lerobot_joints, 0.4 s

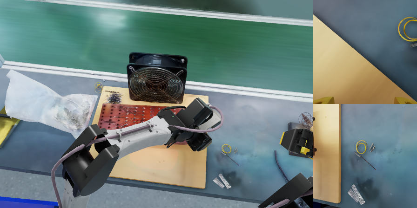R joints -49 99 96 -90 -40 -42, 279 -385 226, 47 46 -76, 0 -86 -52, 94. L joints -46 113 84 -28 2 3, 345 -131 97, 37 -41 -83, -75 -66 0, 40. Camera -116 -44 968, 54 7 -84, 13 -99 0
{"right_j1.pos": -49.1, "right_j2.pos": 99.4, "right_j3.pos": 96.0, "right_j4.pos": -89.7, "right_j5.pos": -40.4, "right_j6.pos": -41.8, "right_grip.pos": 100, "left_j1.pos": -46.1, "left_j2.pos": 113.0, "left_j3.pos": 83.9, "left_j4.pos": -27.6, "left_j5.pos": 1.8, "left_j6.pos": 2.6, "left_grip.pos": 43}

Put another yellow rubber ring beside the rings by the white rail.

{"right_j1.pos": -49.1, "right_j2.pos": 99.4, "right_j3.pos": 96.0, "right_j4.pos": -89.7, "right_j5.pos": -40.4, "right_j6.pos": -41.8, "right_grip.pos": 100, "left_j1.pos": -50.6, "left_j2.pos": 120.4, "left_j3.pos": 92.0, "left_j4.pos": -29.2, "left_j5.pos": 1.7, "left_j6.pos": 1.8, "left_grip.pos": 43}
